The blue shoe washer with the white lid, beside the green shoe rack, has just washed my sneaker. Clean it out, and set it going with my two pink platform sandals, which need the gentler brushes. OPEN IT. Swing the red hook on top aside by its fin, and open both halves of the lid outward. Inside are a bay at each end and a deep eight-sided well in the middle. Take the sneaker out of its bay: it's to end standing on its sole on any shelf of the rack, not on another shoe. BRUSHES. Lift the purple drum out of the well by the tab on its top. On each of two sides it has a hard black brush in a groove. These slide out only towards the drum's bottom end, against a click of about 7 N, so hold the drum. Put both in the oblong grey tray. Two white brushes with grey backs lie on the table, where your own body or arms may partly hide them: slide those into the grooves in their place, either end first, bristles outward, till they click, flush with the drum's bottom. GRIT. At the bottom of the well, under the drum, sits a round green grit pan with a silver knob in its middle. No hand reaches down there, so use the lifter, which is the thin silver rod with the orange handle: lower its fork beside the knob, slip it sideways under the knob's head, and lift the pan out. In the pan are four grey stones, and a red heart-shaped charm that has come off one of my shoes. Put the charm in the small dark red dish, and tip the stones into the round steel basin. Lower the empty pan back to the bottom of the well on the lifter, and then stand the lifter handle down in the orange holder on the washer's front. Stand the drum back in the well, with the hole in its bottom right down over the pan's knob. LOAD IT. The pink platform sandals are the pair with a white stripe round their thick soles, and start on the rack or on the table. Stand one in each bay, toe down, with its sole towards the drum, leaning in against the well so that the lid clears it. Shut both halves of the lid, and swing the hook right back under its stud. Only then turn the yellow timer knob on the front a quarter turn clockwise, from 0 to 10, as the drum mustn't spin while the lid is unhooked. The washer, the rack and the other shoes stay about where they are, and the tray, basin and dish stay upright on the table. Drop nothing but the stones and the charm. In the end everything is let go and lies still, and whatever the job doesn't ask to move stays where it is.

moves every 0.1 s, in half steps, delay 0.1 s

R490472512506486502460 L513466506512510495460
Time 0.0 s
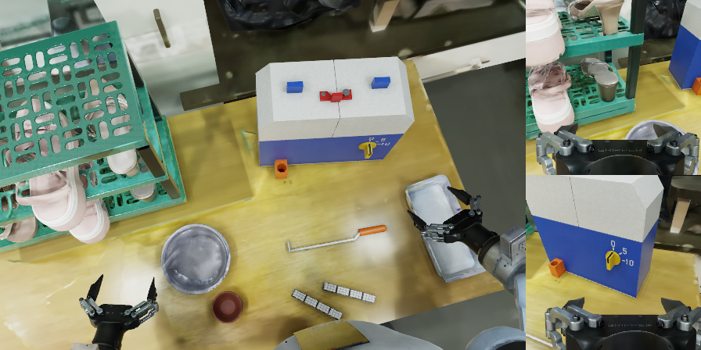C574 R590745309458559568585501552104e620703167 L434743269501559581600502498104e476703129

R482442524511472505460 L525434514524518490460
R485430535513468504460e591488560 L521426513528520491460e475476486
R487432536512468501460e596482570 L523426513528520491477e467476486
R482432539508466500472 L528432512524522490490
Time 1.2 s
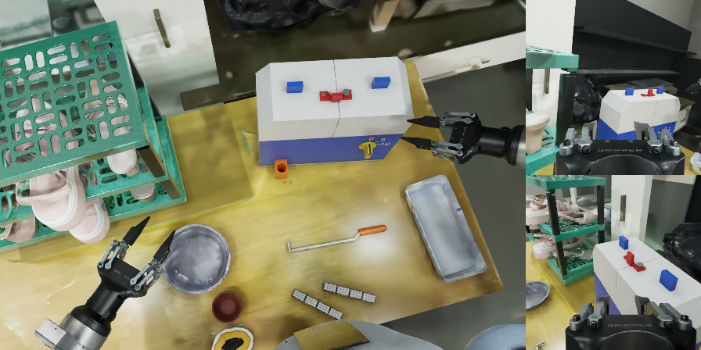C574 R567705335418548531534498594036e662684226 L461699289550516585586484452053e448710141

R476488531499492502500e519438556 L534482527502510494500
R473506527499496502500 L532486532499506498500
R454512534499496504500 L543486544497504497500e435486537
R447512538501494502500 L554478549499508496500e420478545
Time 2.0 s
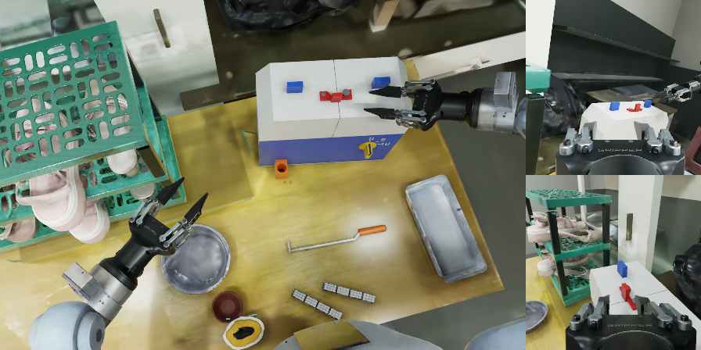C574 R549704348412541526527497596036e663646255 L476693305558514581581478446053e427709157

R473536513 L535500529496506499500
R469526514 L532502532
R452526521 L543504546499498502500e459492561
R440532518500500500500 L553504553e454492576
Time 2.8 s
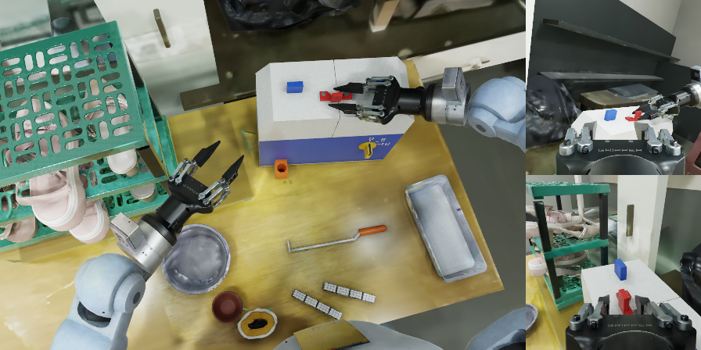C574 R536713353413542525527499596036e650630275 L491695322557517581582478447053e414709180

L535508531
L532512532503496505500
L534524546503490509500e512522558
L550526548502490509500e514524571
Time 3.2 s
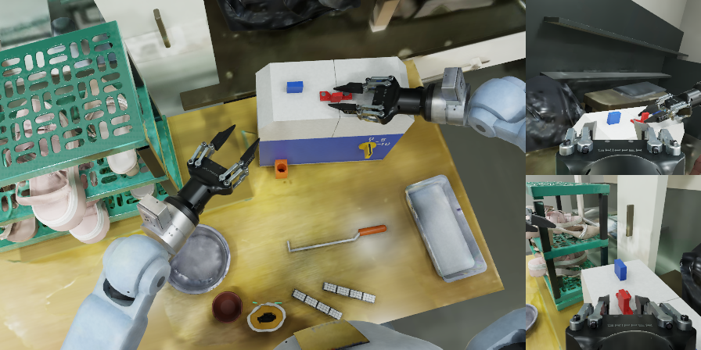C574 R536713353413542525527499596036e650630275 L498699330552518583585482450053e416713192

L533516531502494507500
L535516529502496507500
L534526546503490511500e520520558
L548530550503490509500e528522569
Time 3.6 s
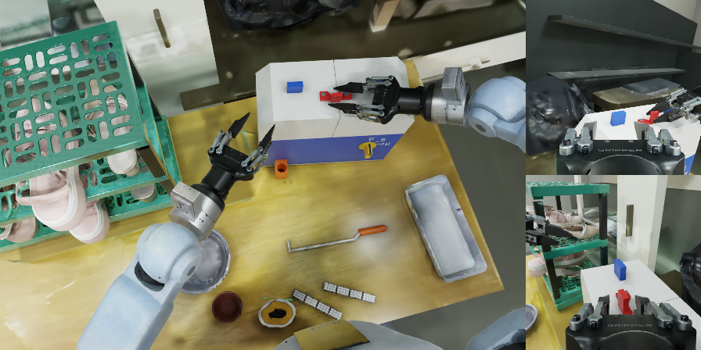C574 R536713353413541525527499596036e650630275 L505703339545520587589489456053e419718203

L533520529502496507500
L531518530502496507500
L531522549503490509500
L544528549502492509500e531512565
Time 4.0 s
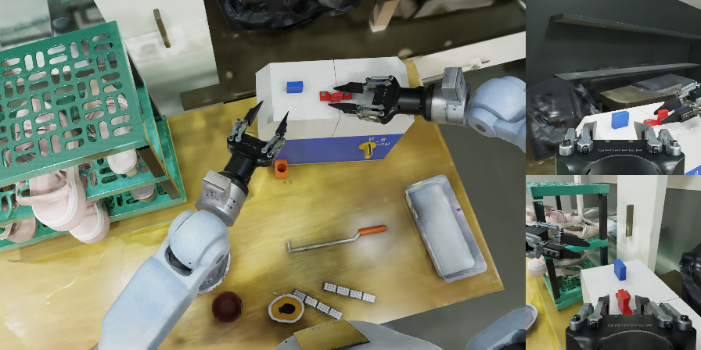C574 R536713353413541525527499596036e650630275 L512707347539520590592496461053e424721213

L528522531500496506500e509496548
L520512531
L517510534
L514508531
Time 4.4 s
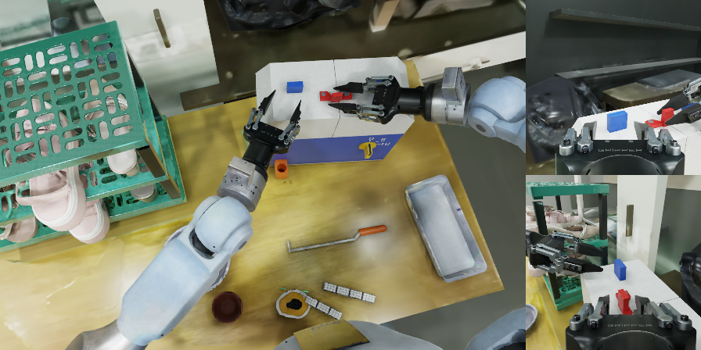C574 R536713353413541525527499596036e650630275 L517710354537521591593498463053e428722222

L512508524e498488529
L511506520e492484527
L506506516
L504506514
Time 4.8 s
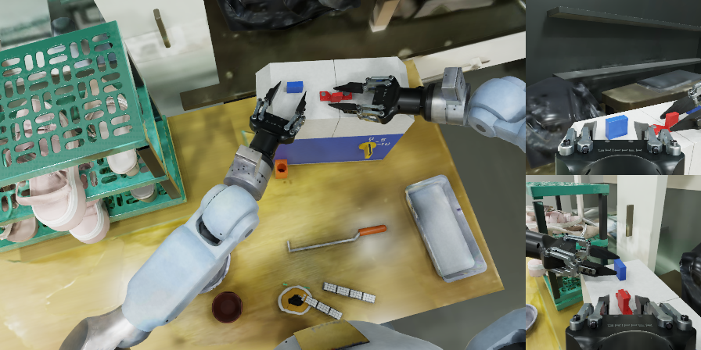C574 R536713353413541525527499596036e650630275 L518711358537521591593499463053e429721227

L507504512
L507504511
L505504510e491486516
L507504511e489484517
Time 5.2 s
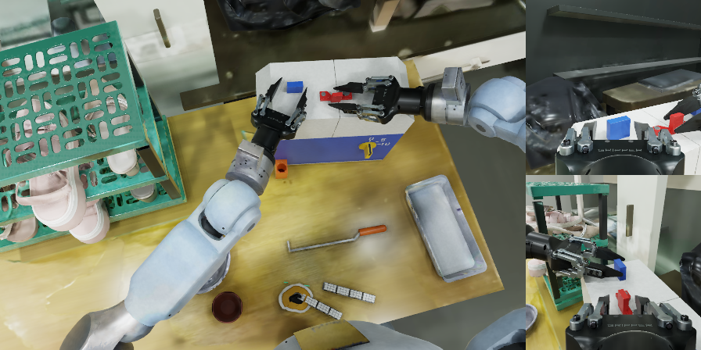C574 R536713353413541525527499596036e650630275 L520712360537521590593498463053e429720229

L502504507
hold
hold
hold
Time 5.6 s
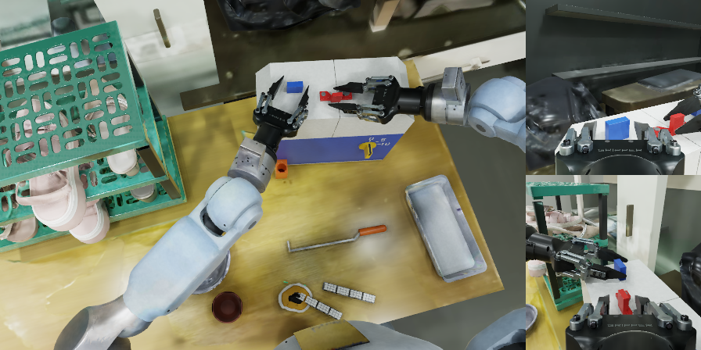C574 R536713353413541525527499596036e650630275 L520712361537521591593499463053e428719231

hold
R500500500500500500471
R500500500500500500471
R500500500500500500481
R501500502500500500494
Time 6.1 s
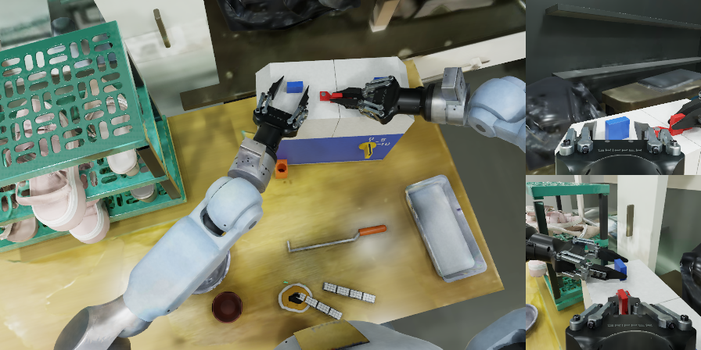C574 R536713353412541525527499596013e650630275 L520712361537521591593499463053e428719231

R501500502500500500494
R501500502500500500494
R499500498500516500490
R494500492500530500490
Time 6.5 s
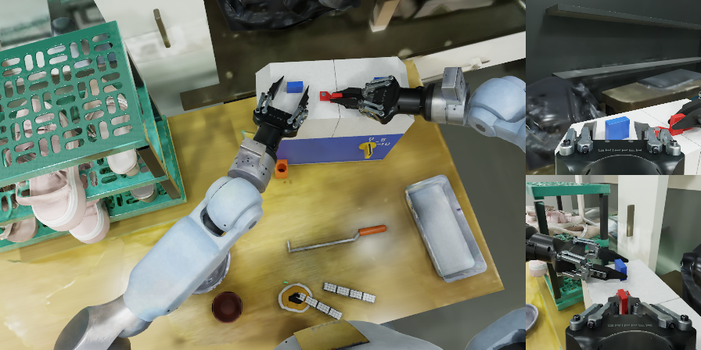C574 R536713353413541529531499595013e651631274 L520712361537521591593499463053e428719231

R490500485500534500490
R488500484500532500490
R489500486500518500490
R492498491500520500500
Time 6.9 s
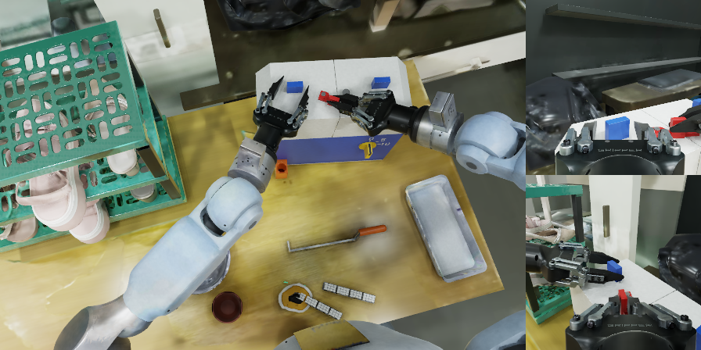C574 R534713351421541546550499587008e654633270 L520712361537521591593499463053e428719231

R495500496500530500500
R495500496500534500500
R493500496500536500500
R493500496500536500505
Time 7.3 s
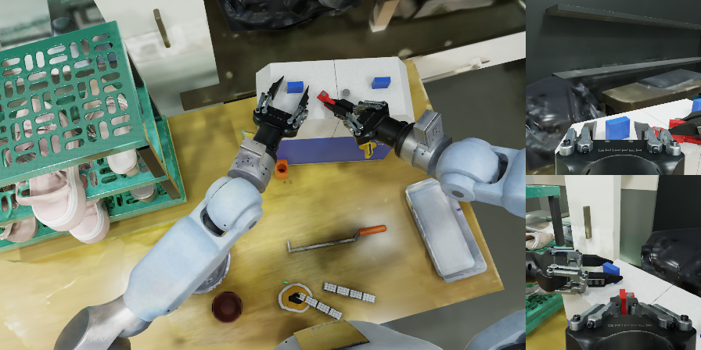C574 R533713351435541564569498572008e652632273 L520712361537521591593499463053e428719231

R493500496499534502500
R495500496499518502500
R497500497
hold
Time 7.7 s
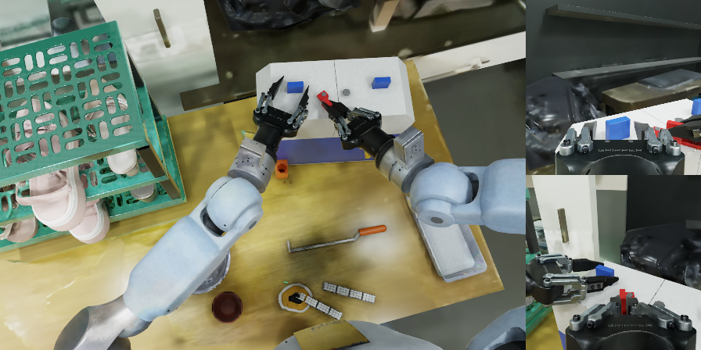C574 R533713351445541573579499561008e647631280 L520712361537521591593499463053e428719231

hold
R501500498500500500540
R501500498500500500540
R499500498500500500539
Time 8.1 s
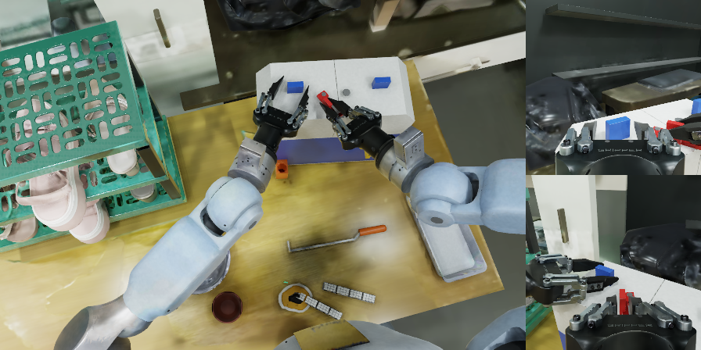C574 R533713351445541573579499561036e647631280 L520712361537521591593499463053e428719231

R499500498500500500520
R499500498500500500509
hold
hold
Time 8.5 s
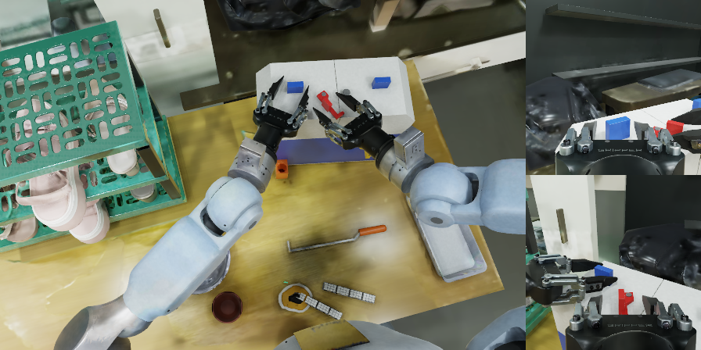C574 R533713351445541573580499560056e649632277 L520712361537521591593499463053e428719231

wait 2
R520472487498500501500
R544444478497502503500
R551442505498506508500
R547456531498508508500
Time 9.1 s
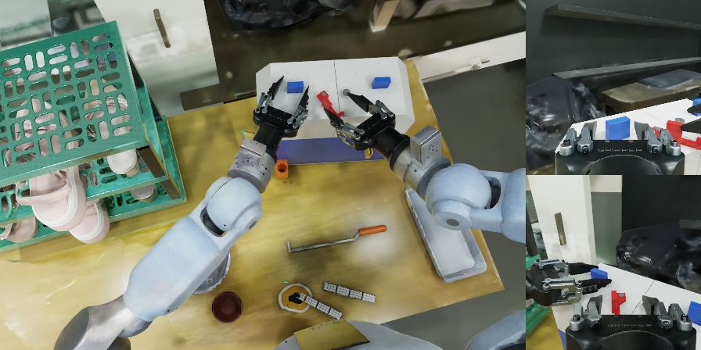C574 R539706349445541573580502560056e657637266 L520712361537521591593499463053e428719231

R546468541496508505500
R554476535499510502500
R568484531501516498500
R562490523501514496500
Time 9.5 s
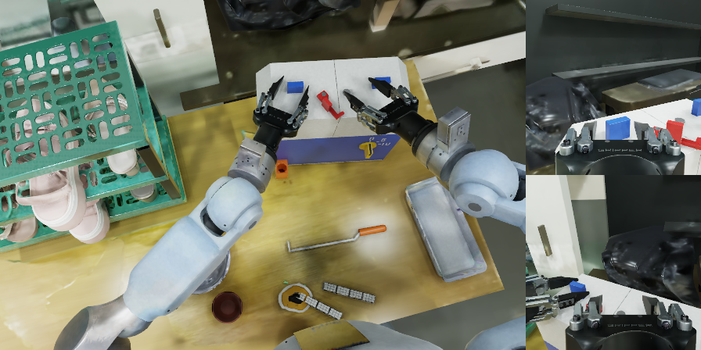C574 R551702355451543576585504553056e663647254 L520712361537521591593499463053e428719231

R552512515504516495500
R547532510506518495500
R536544498501514496500
R522530496499510498500
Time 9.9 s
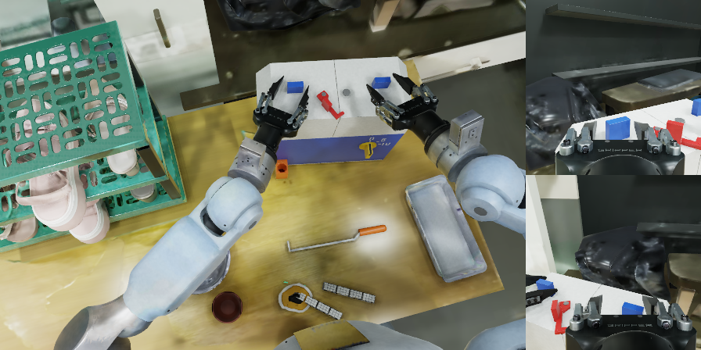C574 R561706358461542582590500543056e665652251 L520712361537521591593499463053e428719231

R506522508
R495522517500502500500
R501526519
R504524516499502498500
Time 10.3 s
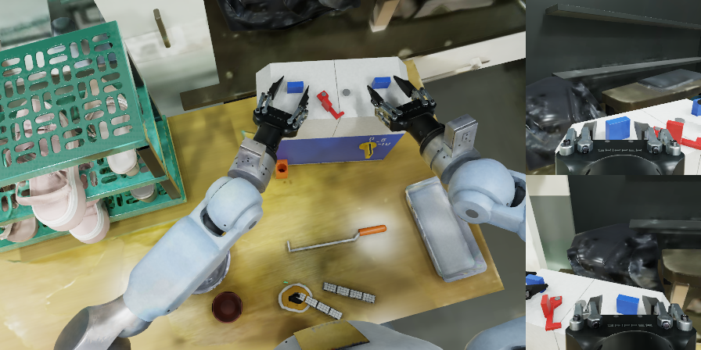C574 R561710360463541583591500540056e662644257 L520712361537521591593499463053e428719231

R502516513
R502512513
R503510511501502498500
R501510511
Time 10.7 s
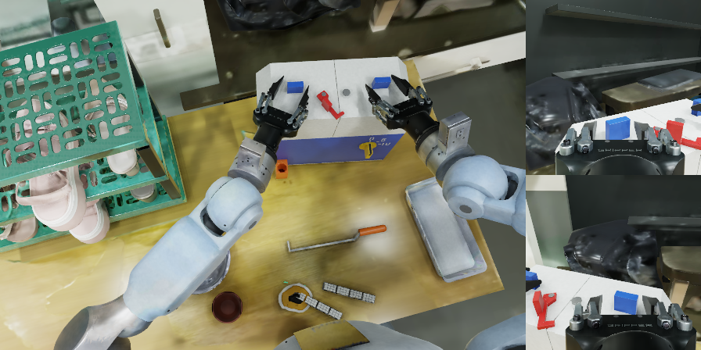C574 R561712362464542584592499540056e659639263 L520712361537521591593499463053e428719231

R502510509
R503510511500504500500
R502506507
R501504502e500504500
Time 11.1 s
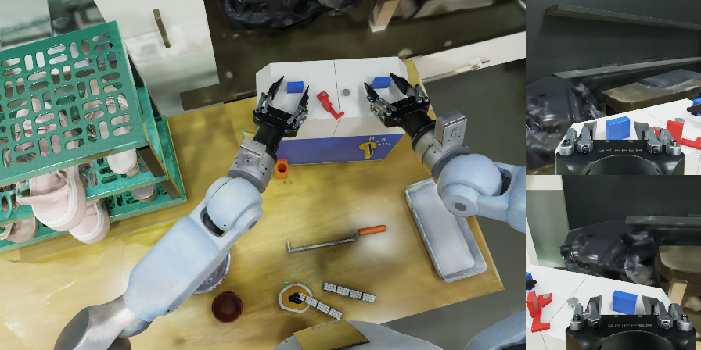C574 R561714364466541584592499538056e657637266 L520712361537521591593499463053e428719231

hold
hold
hold
hold
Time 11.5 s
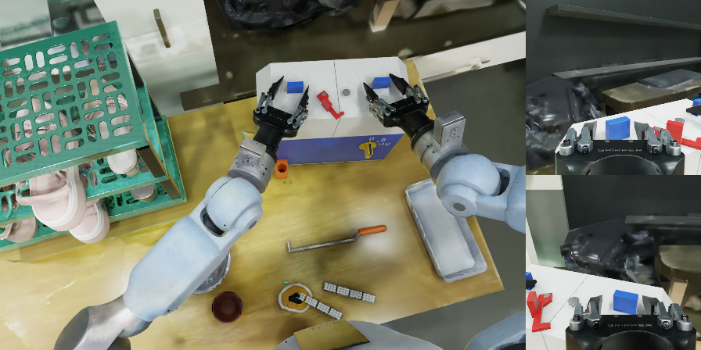C574 R561714364466541584592499538056e657637266 L520712361537521591593499463053e428719231

hold
hold
hold
R500500500500500500471 L500500500500500500474
R500500500500500500471 L498500499500500500474
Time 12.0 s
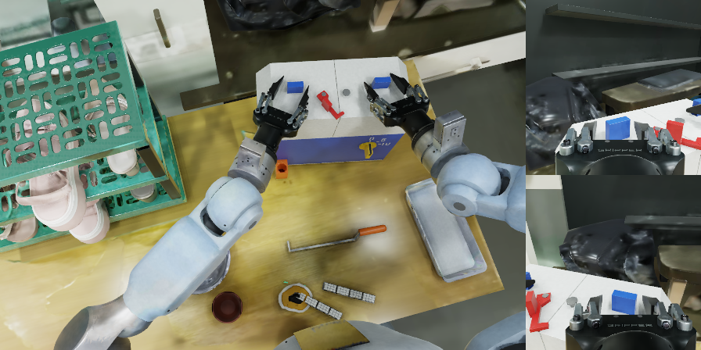C574 R561714364466542584593499538048e657638266 L520712361537521591593499463046e428719231

R500500500500500500480 L500500500500500500482
R496500499500498500494 L495500503500498500495
R496500499500498500494 L495500503500498500494
R496500499500498500494 L495500503500498500494
R496500499500498500504 L475490501498492485504
R497500497 L454480501496486470500
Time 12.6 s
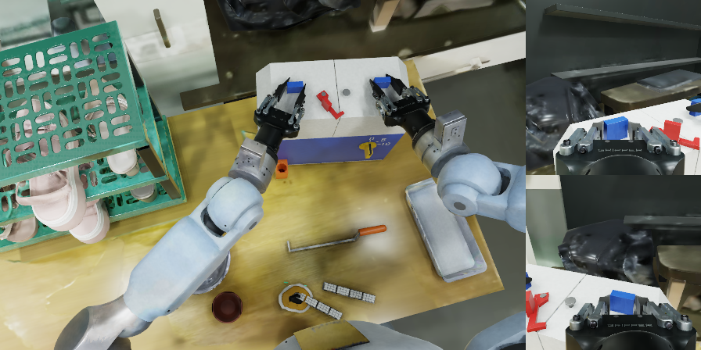C574 R561714364466541585593499538034e658639264 L520711361537520591593494464034e429720229

R517490499496506513500 L442478499496486463500
R537480501493512529500 L440480499496486463500
R548478502494516536500 L438486498496486463500
R549480502492518535500 L438490498496486463500
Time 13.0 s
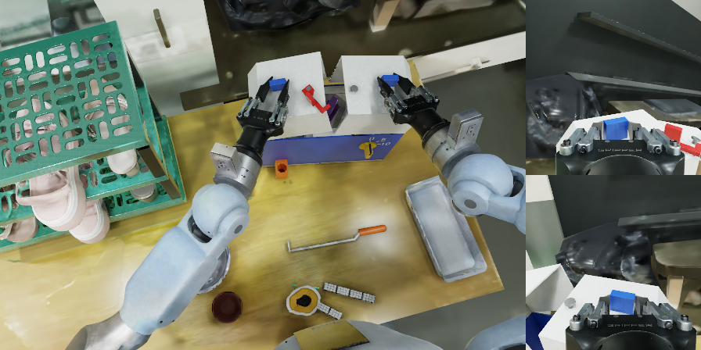C574 R567711364465539585594515532034e663650253 L509707360533513594590467473034e430723221

R551484505492516535500 L438494498498486464500
R553488505494516536500 L438498498498488464500
R557492506494516536500 L440504499496490463500e522524452
R558496507492516535500 L440506499496490463500e529524452
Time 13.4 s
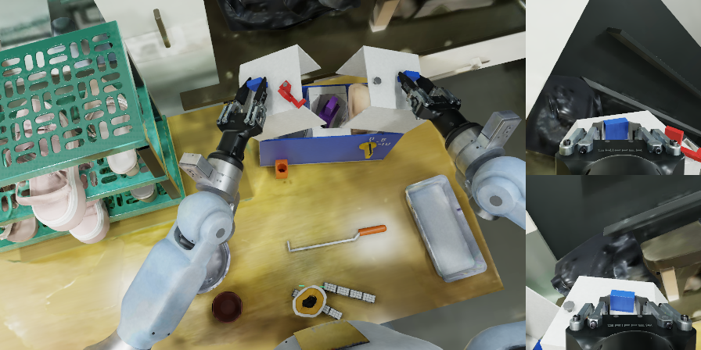C574 R577709365464535587589540521033e666670234 L497706360528507596580443480034e432727212

R560500507492516535500 L438512498497488462500
R560504507492516533500 L438516498499490462500
R562512508492516533500 L440520499499490462500
R562516508492516535500 L440524499499490462500
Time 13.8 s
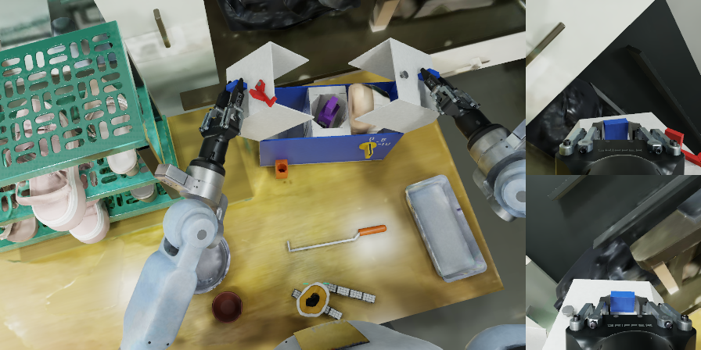C574 R588709365464530588577563510032e663682222 L486709359524501597562422486034e437731204

R565522507492516535500 L442530498499492462500
R563526506492516533500 L442534498499492462500
R563534506492514533500 L444538498499492462500e545520469
R560538507492514535500 L447542497501492463500e548520472
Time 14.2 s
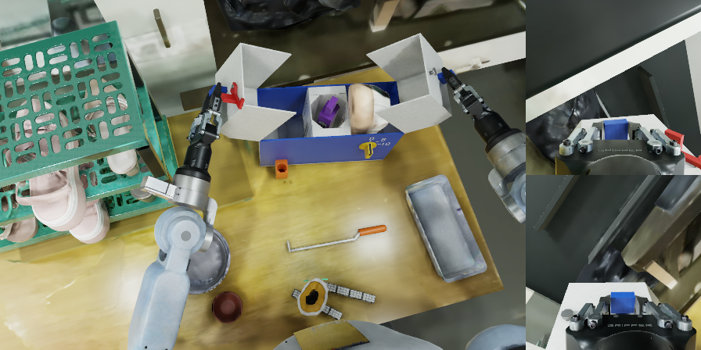C574 R598712366465525590559581501033e659689214 L476714359519495598538408488033e443734198

R558544507490514535500 L449548497501492461500
R555548504490512535500 L452552498499492462500
R551554503490512535500e473544479 L456556500499494462500
R549558504492512535500e470546483 L459558498501494463500
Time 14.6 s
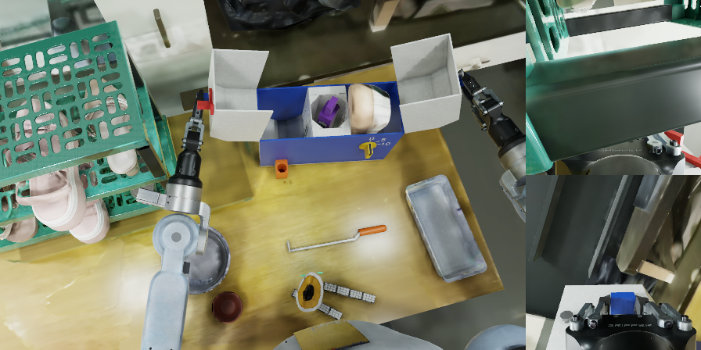C574 R608719367466520592535593492034e655696209 L467722358513489599510401488033e451737194

R543560504491512537500 L463564499501494463500
R539564503489512536500 L467568499501496463500
R530562503491508531490 L475566499502496465500
R523556500492506527490 L482560499502496471500e507502506
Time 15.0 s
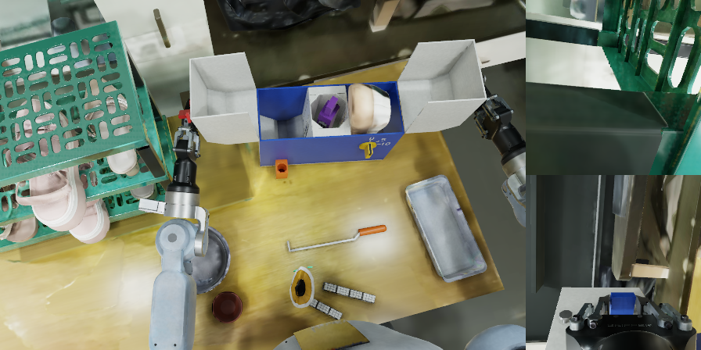C574 R615728368467515593509599487035e650703207 L462733358507483598482403484034e457739194

R516550501492506521504 L485550500500498477500e492498506
R511536499495504511490 L494532500498500491500
R506532500495502509493 L496516499
R504532499495502511493 L498506499
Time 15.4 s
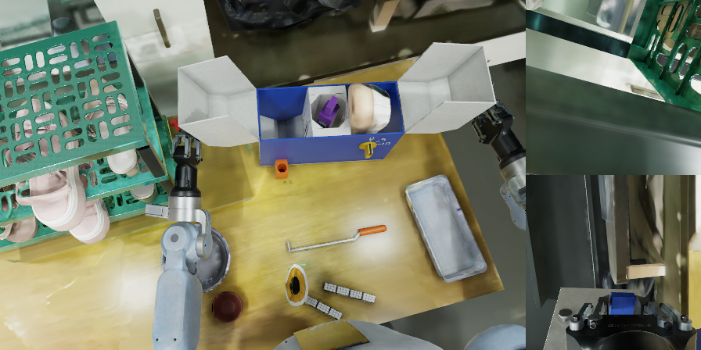C574 R617734368468513594497599485035e647707207 L460739358504482598472405484034e457739195

R504532499495502511493 L498504499e475494501
R502528499495502509490 L498504499e470492502
R501526498496502507490
R501524498496502507490
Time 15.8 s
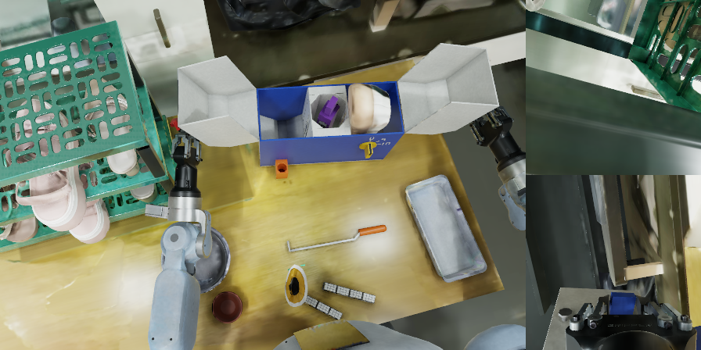C574 R618737368469512594489598484036e646709207 L460739358504482598472405484034e455738195

R501524498496500507490
R501524498496500507490
R501522498e484516499 Le480494503
R498518499e486514498 Le480494503
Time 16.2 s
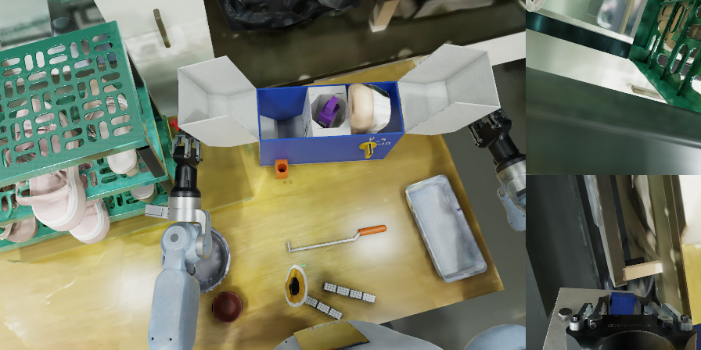C574 R619739368468511594484597483036e644710207 L460739358504482598472405484034e454738195

R498514499
R499514498
R499514498
R498512499
R498512499
R499514498
R499514498
R498512499
R498512499
R499514498
R499514498
R498512499
R498512499496500499516 L500502500500500500514
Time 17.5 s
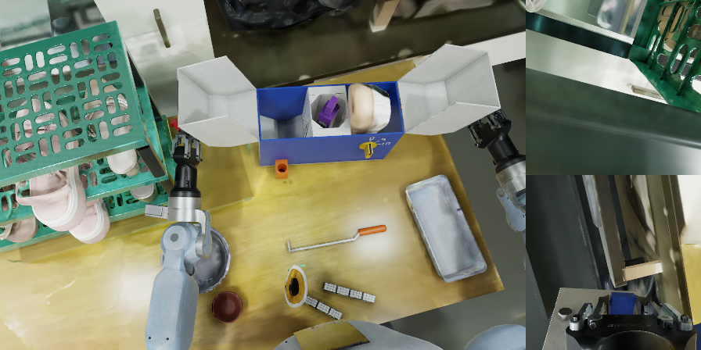C574 R619739368469511594484597483036e643712207 L460739358504482598473405484034e452737195

R499514498496500499516 L500502500500500500514
R498504499500500500512 L502494501502500499511
L504488501
L506490502
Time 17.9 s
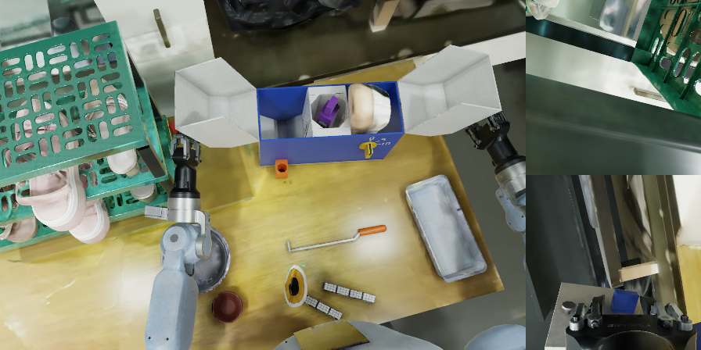C574 R619741368469513594485597482050e643712207 L459741358504483598473405485047e452737195

L508490502
L506490502
R510498474 L505492475
R524494447 L507494448
